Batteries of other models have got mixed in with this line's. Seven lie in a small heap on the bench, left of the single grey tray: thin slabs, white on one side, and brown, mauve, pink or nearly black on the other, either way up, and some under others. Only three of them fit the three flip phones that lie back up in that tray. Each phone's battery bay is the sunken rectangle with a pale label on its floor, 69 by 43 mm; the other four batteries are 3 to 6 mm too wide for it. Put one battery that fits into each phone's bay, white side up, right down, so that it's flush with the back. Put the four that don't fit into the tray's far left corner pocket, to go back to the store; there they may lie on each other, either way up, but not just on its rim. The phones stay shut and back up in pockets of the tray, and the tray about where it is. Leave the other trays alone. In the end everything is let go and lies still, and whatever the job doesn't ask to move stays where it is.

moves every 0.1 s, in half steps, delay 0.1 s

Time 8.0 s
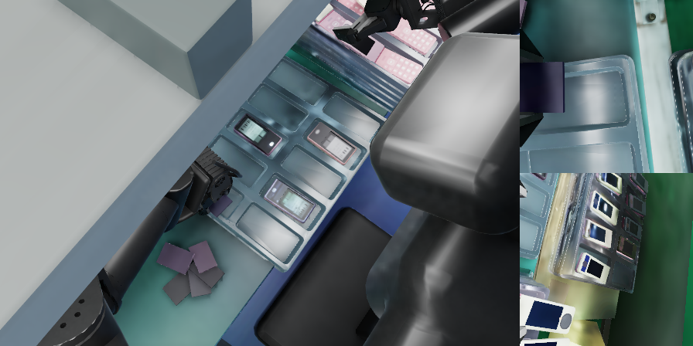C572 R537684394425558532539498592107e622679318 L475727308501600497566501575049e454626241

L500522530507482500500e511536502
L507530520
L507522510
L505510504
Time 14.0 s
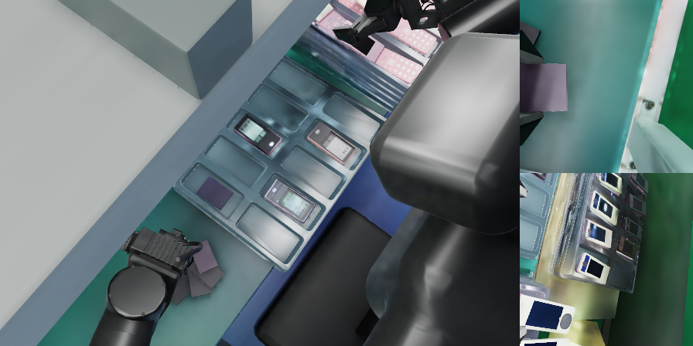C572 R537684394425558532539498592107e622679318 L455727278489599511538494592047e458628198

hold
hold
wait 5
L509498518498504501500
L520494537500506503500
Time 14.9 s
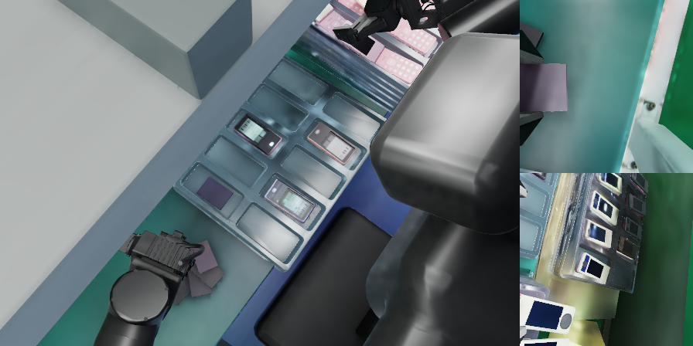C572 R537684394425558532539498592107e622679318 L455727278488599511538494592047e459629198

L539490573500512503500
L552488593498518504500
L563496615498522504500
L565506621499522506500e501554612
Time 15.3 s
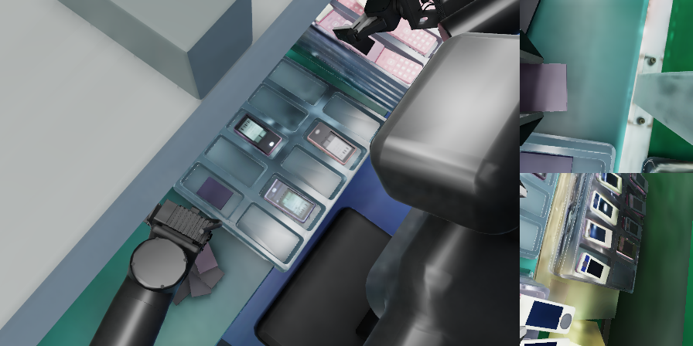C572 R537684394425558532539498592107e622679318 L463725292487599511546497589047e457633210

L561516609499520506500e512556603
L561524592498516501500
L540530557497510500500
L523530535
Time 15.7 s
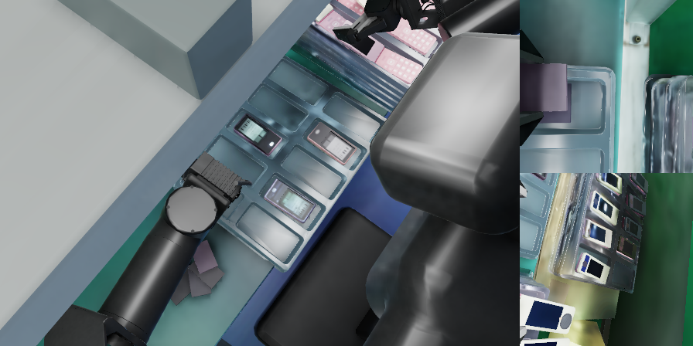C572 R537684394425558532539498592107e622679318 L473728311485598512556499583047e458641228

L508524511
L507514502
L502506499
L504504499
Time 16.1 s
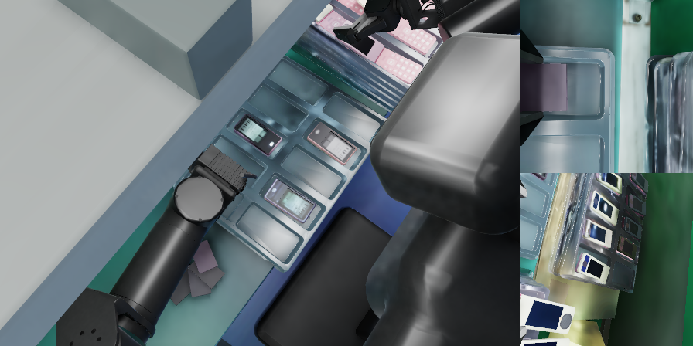C572 R537684394425558532539498592107e622679318 L474732314485598511557499582047e459643233

L504504499500500500514
L504504499500500500510
L503502500500500500507
hold
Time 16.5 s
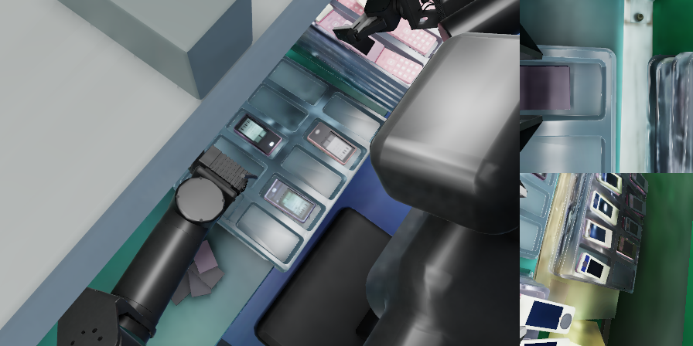C572 R537684394425558532539498592107e622679318 L475732314485598511557499582056e459643233

hold
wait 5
L500490500
L500480500
L498470487497504500500
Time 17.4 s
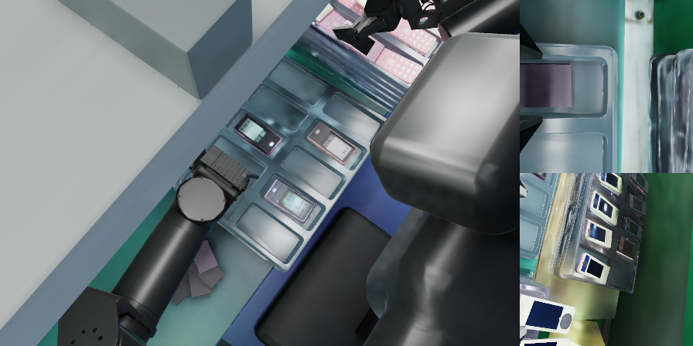C572 R537684394425558532539498592107e622679318 L476731314485598511557499582056e459643233

L492462476494508499500
L489464441483522498500
L486468414476532495500
L478478394471536494500
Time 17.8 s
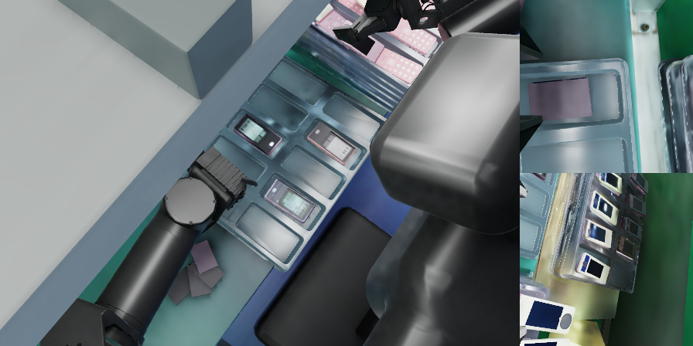C572 R537684394425558532539498592107e622679318 L476725306489599505567504574056e456638229

L479484388468538494500
L481492397470536497500
L481500407473532498500
L486502428480524497500
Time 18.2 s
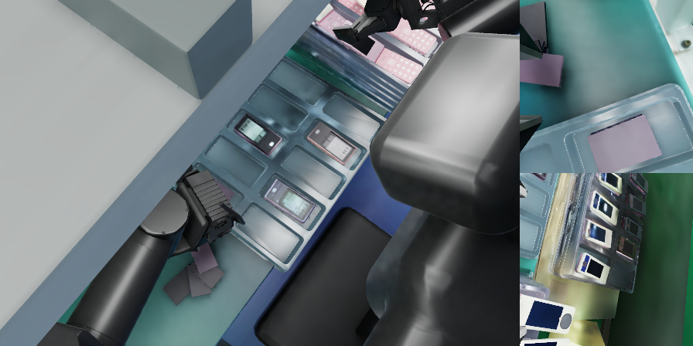C572 R537684394425558532539498592107e622679318 L474723284492599486585514551056e454631224

L489502448486516498500
L494500475493508500500
L494498492
L496498498
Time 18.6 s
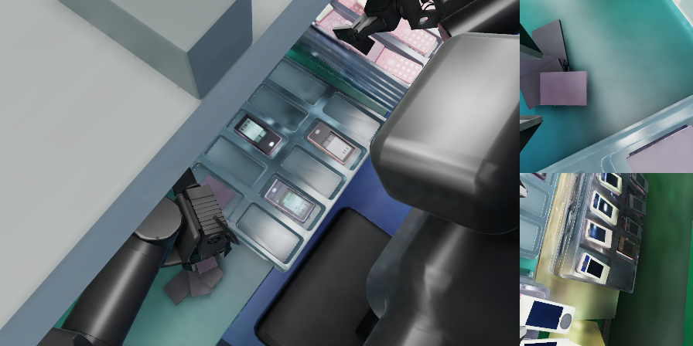C572 R537684394425558532539498592107e622679318 L473724276492597479590517541056e453629223

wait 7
L499514498506500501500
L499530496510500503500
L502540493512500503500
L506542495514502502500
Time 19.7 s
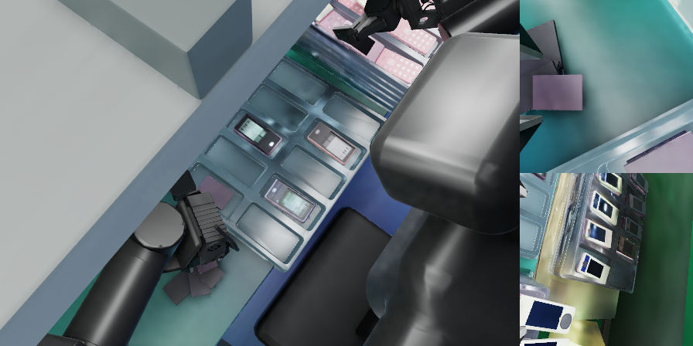C572 R537684394425558532539498592107e622679318 L472727275489598483589517541056e454630221

L506534495507500500500
L504526495
L499516498
L503510500
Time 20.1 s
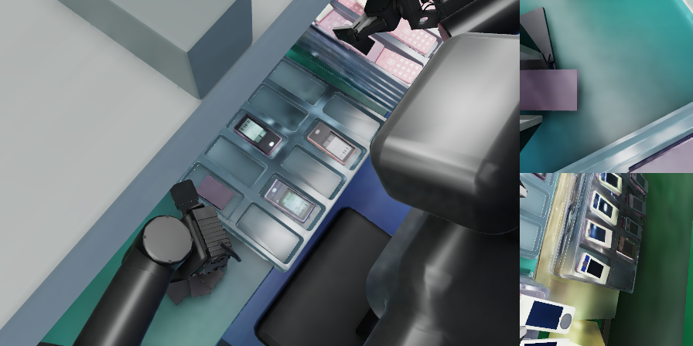C572 R537684394425558532539498592107e622679318 L472733274488599487589516542056e455633218

L504506502502500499491
L502504503502500499491
L501502502500500500481
L501502502500500500486
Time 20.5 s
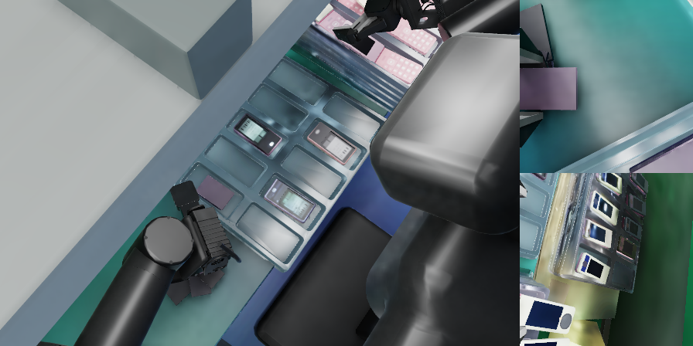C572 R537684394425558532539498592107e622679318 L472734274488599488590516542047e455633218

L501502502500500500491
L501502502500500500495
L501498502500500500495
L500494500500500500495
L500482500500500500505
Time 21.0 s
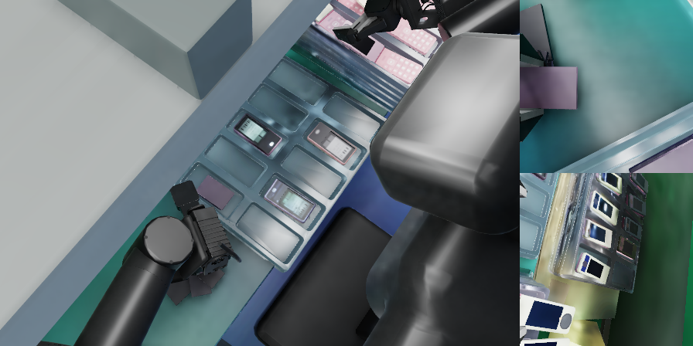C572 R537684394425558532539498592107e622679318 L472734274488599488589516542041e455633218

L498470501
L497460502
L495454504
L495470504
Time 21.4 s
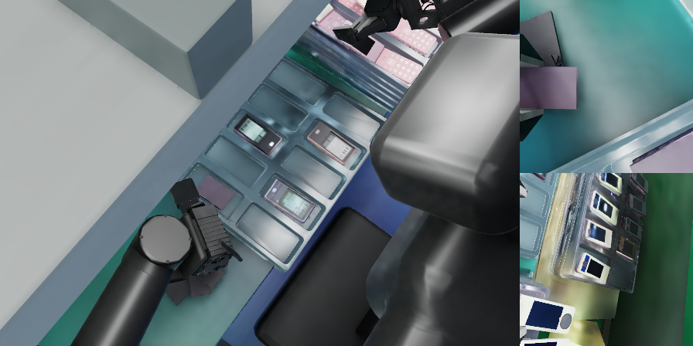C572 R537684394425558532539498592107e622679318 L473729274489599487590516542041e454631217

L495488504
L497496500
L496496501
L497498502
hold
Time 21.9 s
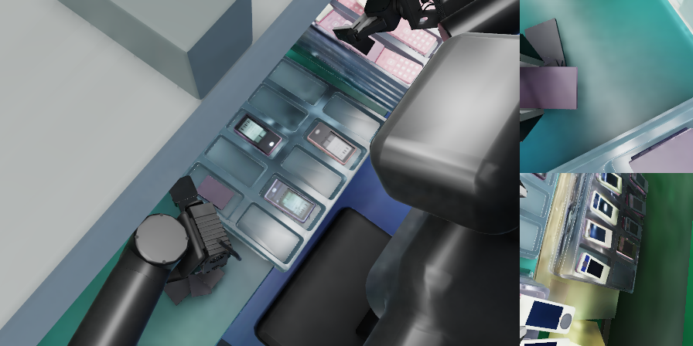C572 R537684394425558532539498592107e622679318 L472726274489599488590516542041e454629216

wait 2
R491502482492496503495 L505492506508498491500
R482502466486492505495 L510484510515494484500
R466502438474486509486 L514472515524490472500
R455504416467480512488 L520466520531488465500
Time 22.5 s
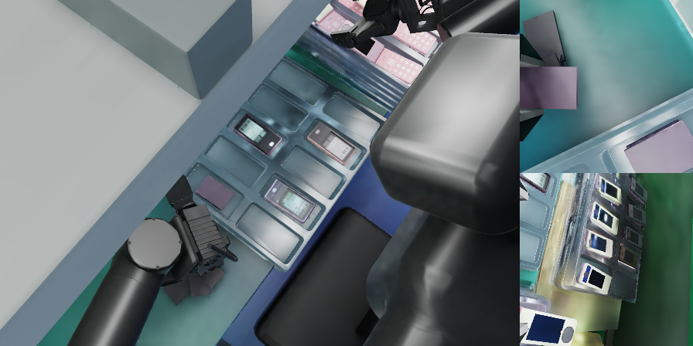C572 R535685389423559525535507593102e621679318 L474724276498600495589504545041e455628212

R445504399461476514479 L518462521534486462500
R442504391456474515484 L521460522536486461500
R439504391455474516477 L522462519535486459500
R441508394453474517484 L523464518535486459500
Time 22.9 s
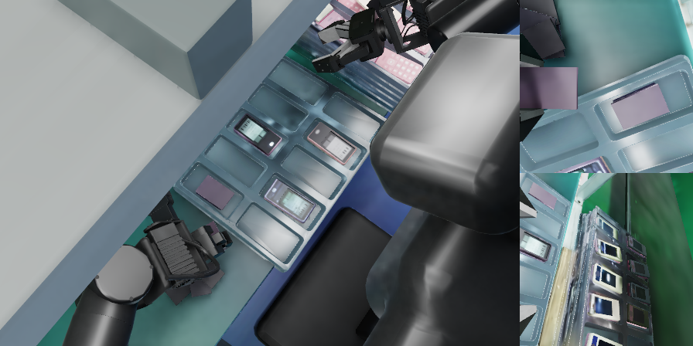C572 R524686368416553494516536592078e616681317 L480716282526594521581467549041e457625200

R444510397451476511483e469508498 L522468519533486461500e523510453
R449514401451478504490e470506507 L522468519533486461500e523514460
R453512410452478499494 L526472518533486458500
R454516412448480491500 L525474516533486458500
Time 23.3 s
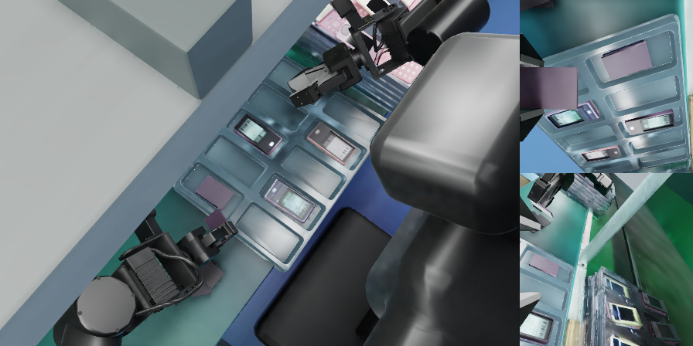C572 R513688347416540464498566576060e611682318 L485708287548574547562433542041e461626192

R454516407439478485500e498492588 L523476518533486458500
R449514391428474484500e476496578 L523476518532486459500
R444514382422472483500e454500562 L525480516532486459500
R443516383421470481500e435504543 L528482517533486458500
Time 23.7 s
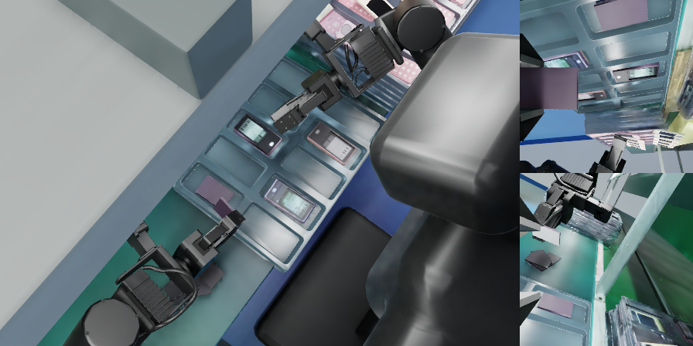C572 R506691332423530444494585553059e609682327 L489701292560542568534410526041e463629189

R446520393430472483500e429504528 L532484516532488459500
R452522411443476487500 L532484516532488459500
R465514436460484493500 L525488514525492466500e514546509
R473508450471488494500 L522496509516494475500e515540506
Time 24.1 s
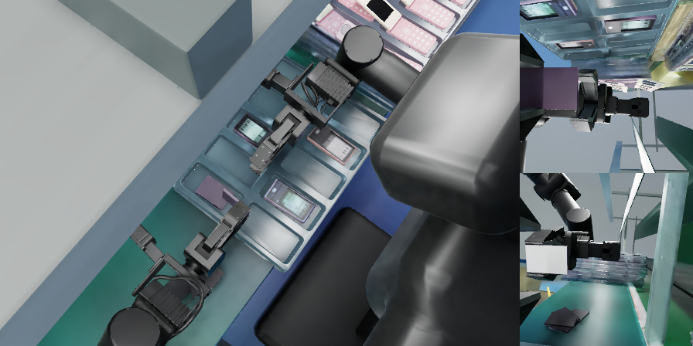C572 R496695312437506423498600509059e598682332 L494695296561507579506400504041e465636190

R486502475486494498500e492496519 L512496506509496486500
R494500492e506496521 L507502500
R503506500
hold
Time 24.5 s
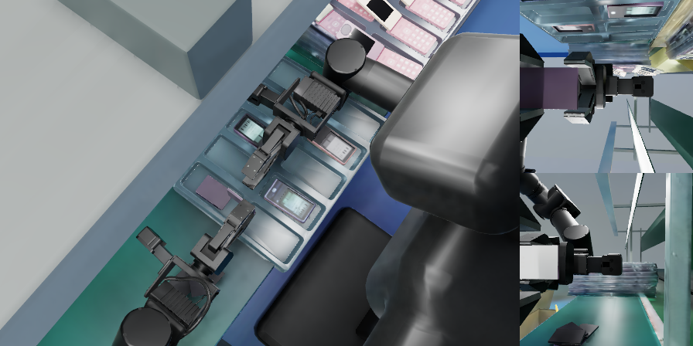C572 R494695308440499420500600500059e594682334 L495695297559498580497400499041e466640191

hold
hold
R492500489
R486500478502502499500
R481498467
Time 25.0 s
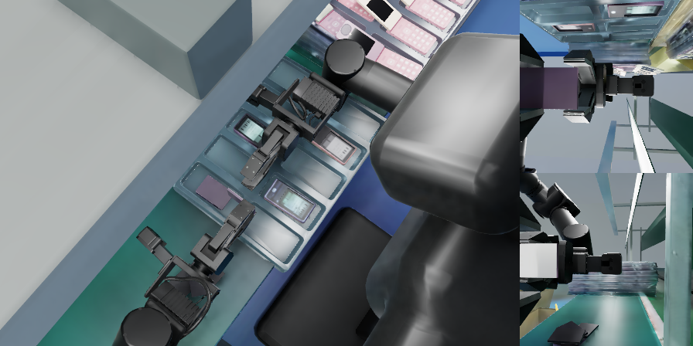C572 R493696307440500420500600500059e594682334 L496695297559497580497400499041e467640191

R478498464e506498505
R480498470e510496520
R491504474
R494500485
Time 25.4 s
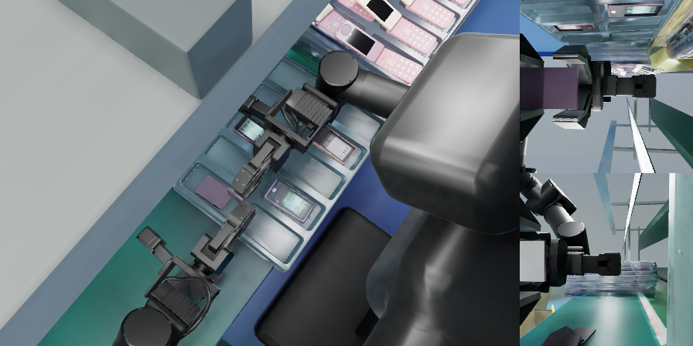C572 R489695301439500421500600500059e594682334 L496695297559497580497400499041e467640191

R494500492e508494521
R496498495500502500489e514492532
R502502496502500499489
R502502496500498500480
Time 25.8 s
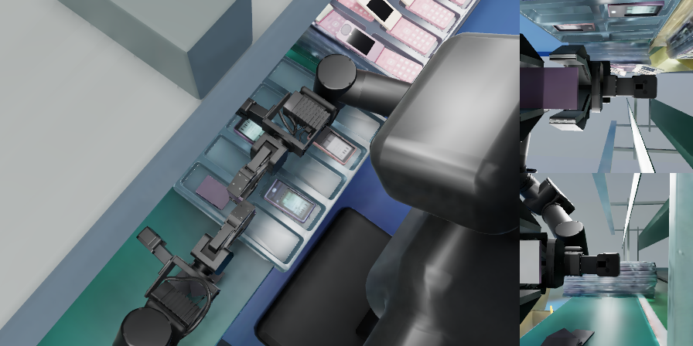C572 R488695300438500421500600500053e596681337 L496695297559497580497400499041e467640191

R502500499500498500486
R500500500500500500491e508492527
R500500500500500500495e509490528
R502502499503498500495
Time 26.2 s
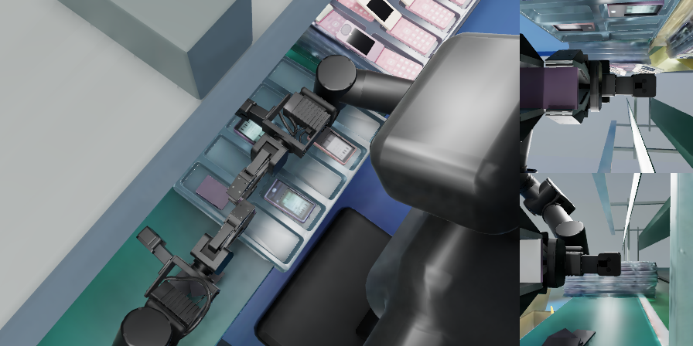C572 R488695299438500421500600500041e596681339 L496695297559497580497400498041e467640191

R502500499500500500495
R500500500500500500505
hold
hold
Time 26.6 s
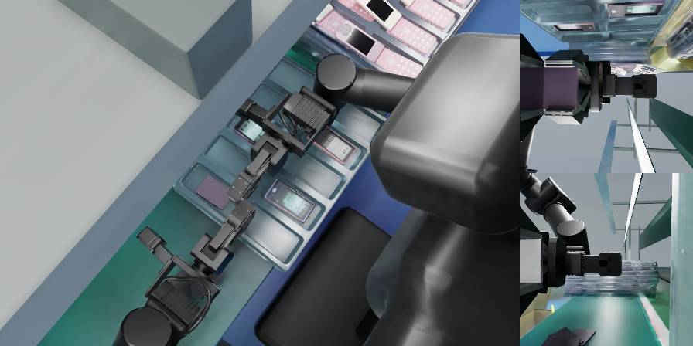C572 R488695299439500421500600500041e596680341 L496695297559497580497400498041e467640191

hold
hold
hold
hold
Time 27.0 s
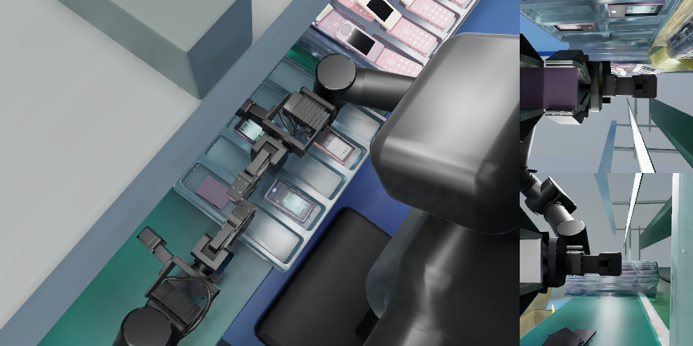C572 R488695299439500421500600500041e597680341 L496695297559497580497400499041e467640191

L500500500500500500518
L500500500500500500518
L500500500498500501513
hold
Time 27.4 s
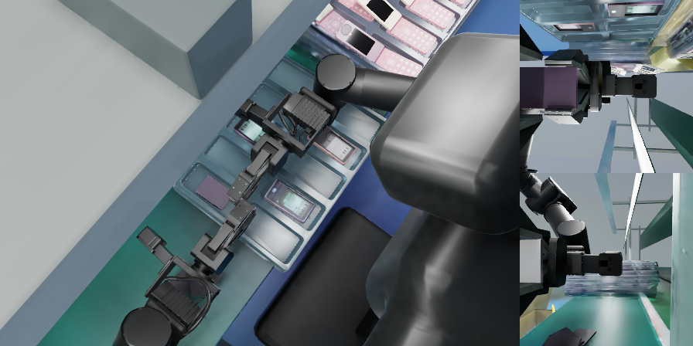C572 R488695299439500421500600500041e597680341 L496695297559497580497400499055e467640191

hold
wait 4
L494500492
L487500482
R516506511510502493500 L476502468
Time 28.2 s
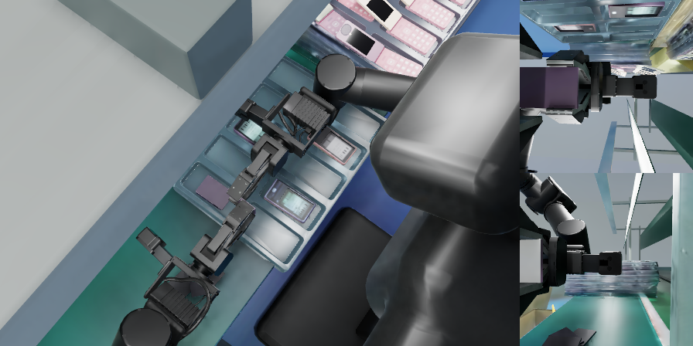C572 R488695299439500421500600500041e597680342 L495695296559498580497400499057e467639191

R533514521519504488500 L469504458
R560526537532504479500 L469512461487500512500
R577534547543506471500 L475520469474500522500
R586536556549506469500 L479518476464500529500
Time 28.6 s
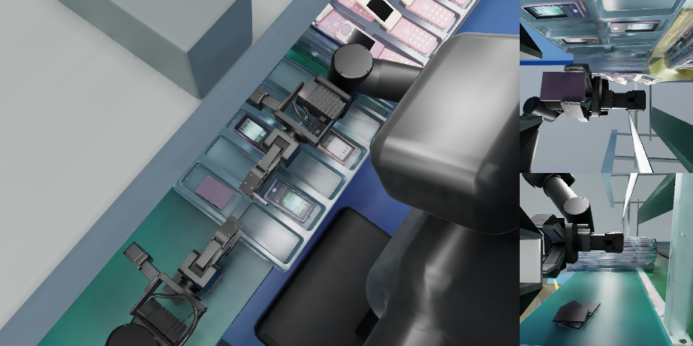C572 R496699305438522424512598518041e606678344 L490697289560506580503400506057e467635187

R591536552549506469500 L482520479458500534500
R592538554549506469500 L482518479456502535500
R593540551551506467500 L482518479456502535500
R593544551551506467500 L481520482457502537500
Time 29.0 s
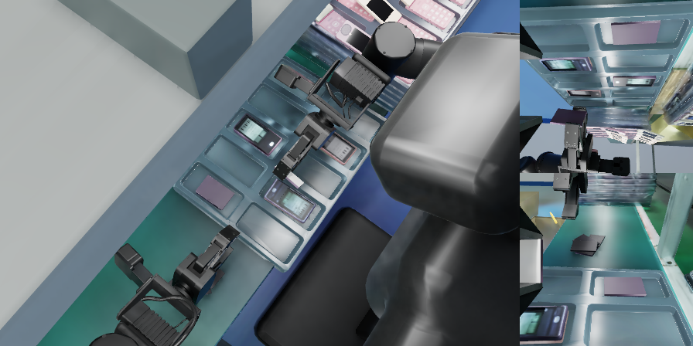C572 R513707317444561443535579550041e622671350 L487703283554545571526411537057e468627182

R593544551548504467500 L481522482457502537500
R594548552548504467500 L482522483456502535500
R591548552549506469500 L482524483456502535500
R590548548548506467500 L486528485459504535500e495524516
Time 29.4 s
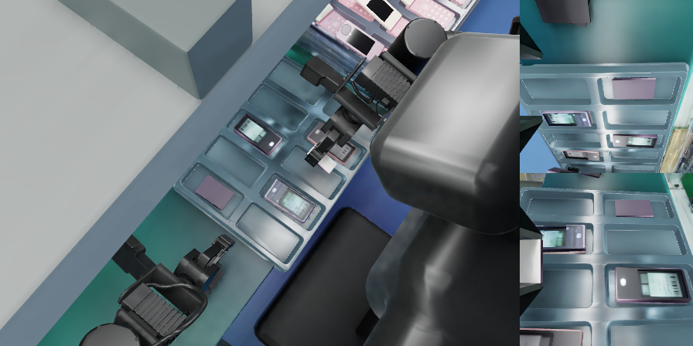C572 R531716329460588473553546571041e632663353 L482710278538579549547438563057e467625181

R588546544545506467500 L489530486458504534500e492534526
R568536531532504476500 L495536484457502532500
R549526519522502483500 L495536484457502532500
R527514510513500490500 L496536485458502531500
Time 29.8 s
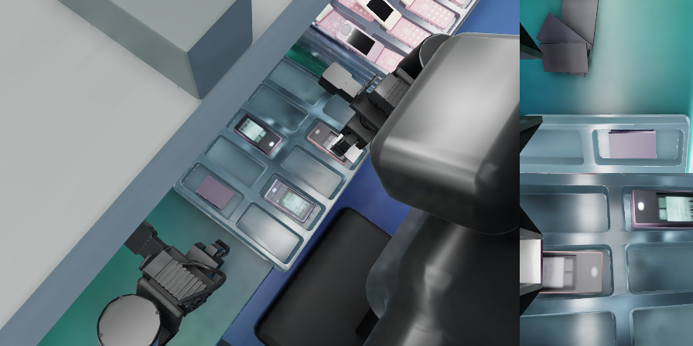C572 R546724339478598502562513578041e638660352 L478717273514597519559477577057e465630187

R510506497e501490512 L495536486458502531500
R503502498e501488514 L498530491466504525500
L502524496475504516500
L502514499489500508500
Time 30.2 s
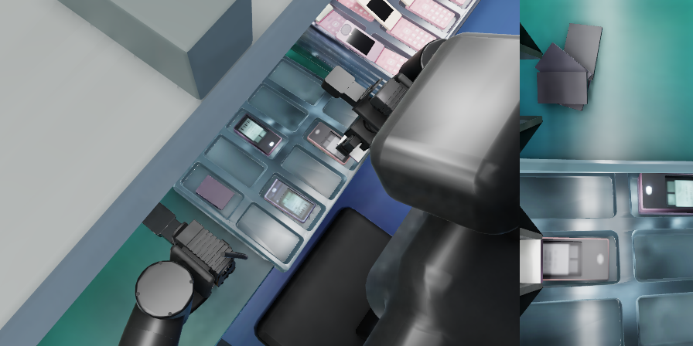C572 R548726339481598505562508578041e638658353 L475723269493599491561511578057e463638197

L504506502
L504502499
hold
hold
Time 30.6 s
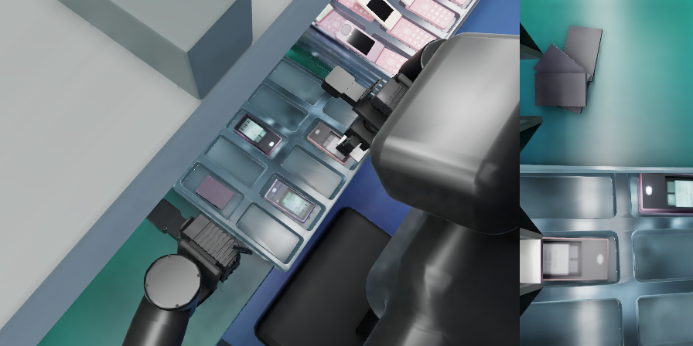C572 R548726339481598505562508578041e638659353 L476724269490599488561515578057e463640199

hold
R491502502501500502500
R482504509504500505500
R474506512505498506500
R474508512505498506500
R477508510505498506500
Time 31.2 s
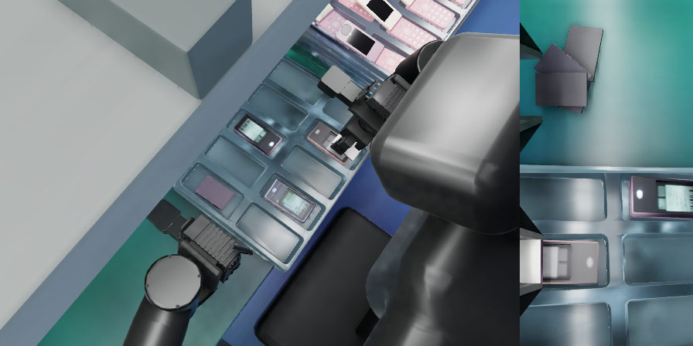C572 R545726341477597507561508579041e637660353 L476724269491599488561515578057e463640199

R483508508
R489508506501500502500
R491508504
R497510502
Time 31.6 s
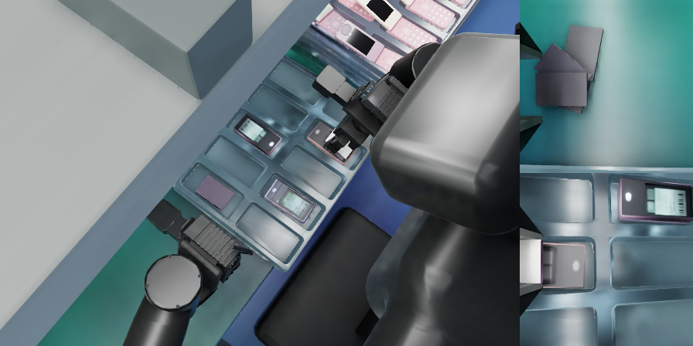C572 R542728342475596509560508580041e635661352 L476724269491599488561515578057e463640199

R500512500
R500510500
R502510499
R500508500e502496506
